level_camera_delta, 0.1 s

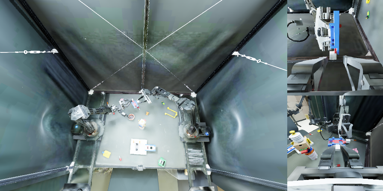R -15 1033 432, -84 26 -48, -50 0 87, 15. L -88 1042 448, 88 1 47, -2 100 1, 31. Camera 1252, 3 90 43, 100 -3 0

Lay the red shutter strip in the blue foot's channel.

R500500500500500500485 L478497487501500499501
